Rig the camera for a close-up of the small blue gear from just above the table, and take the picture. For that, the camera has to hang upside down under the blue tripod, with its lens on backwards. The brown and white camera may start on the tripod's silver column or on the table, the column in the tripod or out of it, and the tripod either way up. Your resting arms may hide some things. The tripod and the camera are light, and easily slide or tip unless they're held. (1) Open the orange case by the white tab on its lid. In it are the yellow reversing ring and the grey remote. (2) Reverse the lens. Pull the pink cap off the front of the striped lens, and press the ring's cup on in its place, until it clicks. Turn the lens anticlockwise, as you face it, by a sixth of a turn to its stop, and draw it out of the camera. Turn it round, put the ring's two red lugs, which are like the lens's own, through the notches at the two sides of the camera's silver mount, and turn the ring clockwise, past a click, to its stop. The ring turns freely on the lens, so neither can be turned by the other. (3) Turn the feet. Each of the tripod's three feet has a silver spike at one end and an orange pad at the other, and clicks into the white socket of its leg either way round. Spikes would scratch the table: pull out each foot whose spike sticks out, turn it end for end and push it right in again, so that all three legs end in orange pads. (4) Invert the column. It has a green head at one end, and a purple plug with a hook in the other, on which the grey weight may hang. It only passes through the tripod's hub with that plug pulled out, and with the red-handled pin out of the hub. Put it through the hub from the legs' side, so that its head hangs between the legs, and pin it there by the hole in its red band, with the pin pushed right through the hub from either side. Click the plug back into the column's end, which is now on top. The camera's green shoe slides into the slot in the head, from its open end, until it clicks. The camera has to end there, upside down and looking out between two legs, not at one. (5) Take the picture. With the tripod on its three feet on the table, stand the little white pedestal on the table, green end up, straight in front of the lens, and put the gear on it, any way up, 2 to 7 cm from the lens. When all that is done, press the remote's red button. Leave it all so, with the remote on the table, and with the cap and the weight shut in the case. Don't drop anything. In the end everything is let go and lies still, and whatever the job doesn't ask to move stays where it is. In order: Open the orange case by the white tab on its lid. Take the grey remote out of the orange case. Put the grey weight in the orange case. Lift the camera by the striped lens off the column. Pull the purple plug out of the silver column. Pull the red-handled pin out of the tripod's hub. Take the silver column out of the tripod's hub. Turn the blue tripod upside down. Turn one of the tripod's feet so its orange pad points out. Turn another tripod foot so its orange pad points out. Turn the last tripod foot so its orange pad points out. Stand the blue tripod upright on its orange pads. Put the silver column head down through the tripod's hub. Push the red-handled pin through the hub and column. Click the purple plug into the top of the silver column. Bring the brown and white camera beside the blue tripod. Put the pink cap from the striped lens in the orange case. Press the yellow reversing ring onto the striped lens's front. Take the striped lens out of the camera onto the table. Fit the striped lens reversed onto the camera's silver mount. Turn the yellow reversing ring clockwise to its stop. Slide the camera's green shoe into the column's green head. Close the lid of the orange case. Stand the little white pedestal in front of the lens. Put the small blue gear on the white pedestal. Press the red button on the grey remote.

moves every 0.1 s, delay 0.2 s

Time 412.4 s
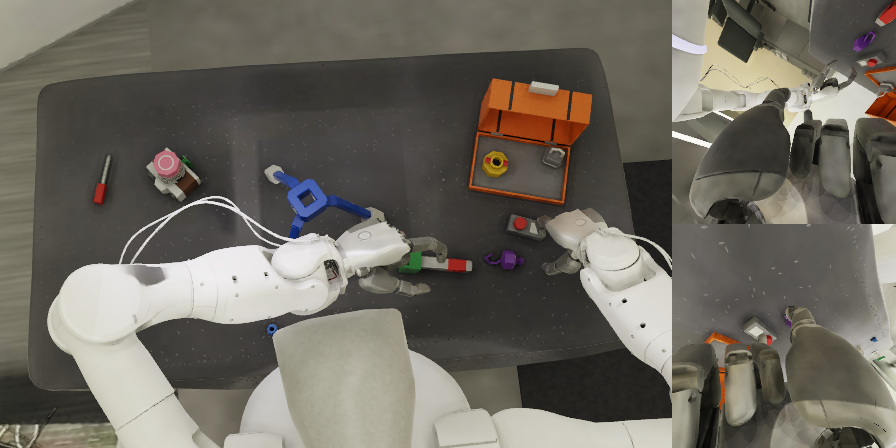C576 R602869331495599488500488401052e635777248 L539820312576559473545482587040e419768288

L494489508500499496500
L495489508500499496500
L495489507499500496500
L495490507499500496500
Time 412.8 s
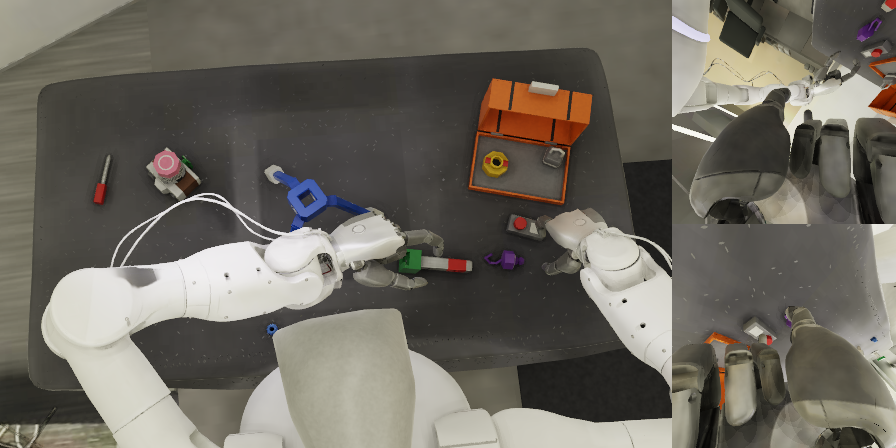C576 R602869331495599488500488401052e635777248 L537815315579555474544479587040e417768286

L494490507500499496500
L496493505
L496493506499500498500
L495491507499500497500
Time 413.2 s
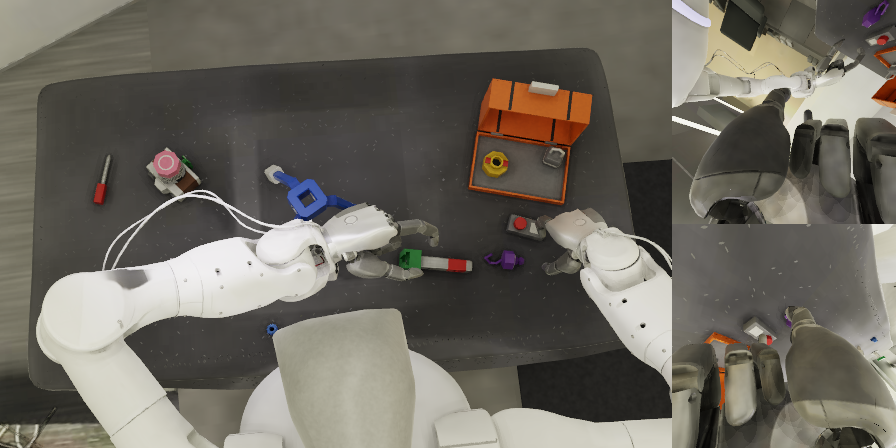C576 R602869331495599488500488401052e635777248 L535812317582551474542477588040e415768285

L494490508499499496500
L494490508499499496500
L494490508500499496500
L494490508500499497500
